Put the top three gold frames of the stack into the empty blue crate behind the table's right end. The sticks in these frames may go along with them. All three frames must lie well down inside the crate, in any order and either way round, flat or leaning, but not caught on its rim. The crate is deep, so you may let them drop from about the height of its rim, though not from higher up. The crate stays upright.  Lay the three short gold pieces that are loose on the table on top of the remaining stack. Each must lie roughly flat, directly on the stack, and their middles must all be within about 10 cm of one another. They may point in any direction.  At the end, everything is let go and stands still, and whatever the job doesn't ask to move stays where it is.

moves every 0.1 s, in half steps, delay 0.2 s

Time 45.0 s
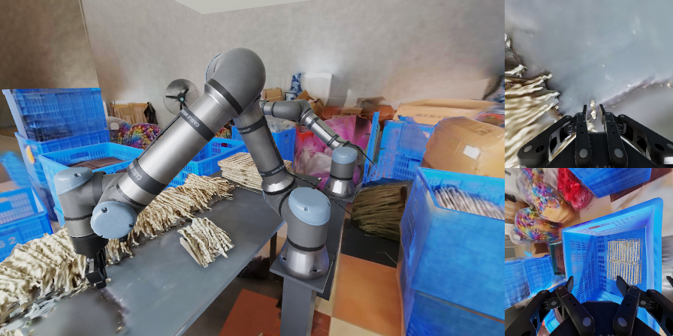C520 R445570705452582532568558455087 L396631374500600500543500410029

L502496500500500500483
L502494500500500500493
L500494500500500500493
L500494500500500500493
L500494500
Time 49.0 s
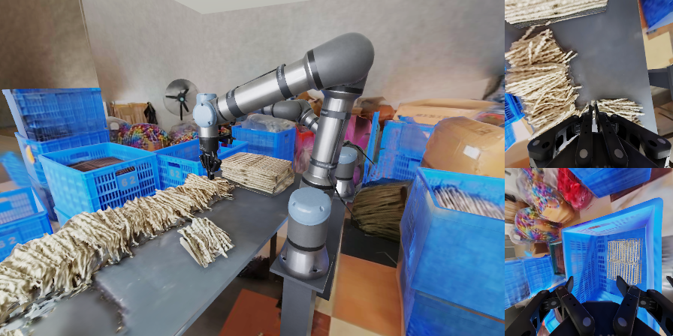C520 R445570705452582532568558455087 L461589469500600500568500427008

L637496690500482500492
L637496690500482500492
L637496690500482500492
L637496690500482500492
L635496690500482498492
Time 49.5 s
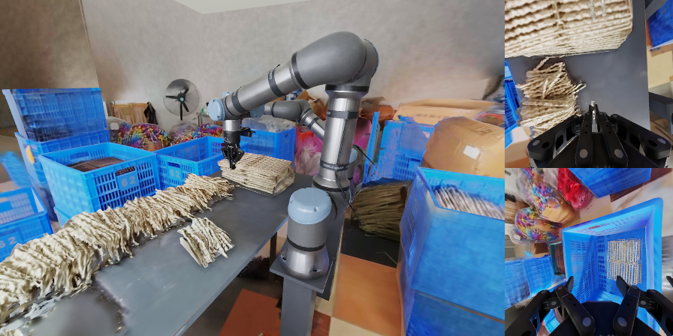C520 R445570705452582532568558455087 L481588498500600500575500434008

L634496688500482498492
L626500677500482498492
L619506665500484500492
L598530634498488500492
L579552607498490500492
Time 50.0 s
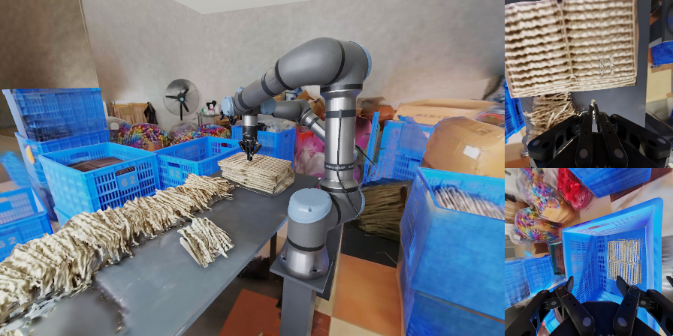C520 R445570705452582532568558455087 L500587526500600500581500441008

L553564572498494500492
L532568545
L517558525
L509548512
L504536504
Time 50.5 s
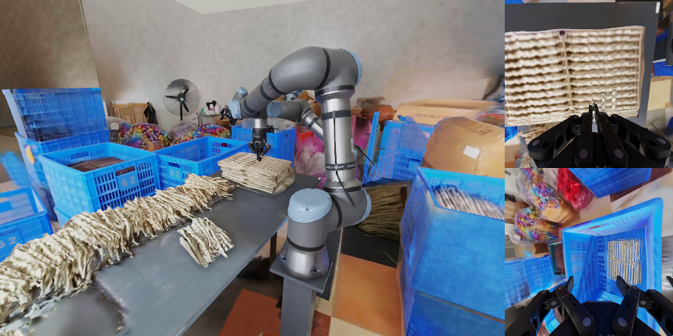C520 R445570705452582532568558455087 L511593541500600500584500445008

L502524500
L502516500
L500510498
L500506498
L500504498
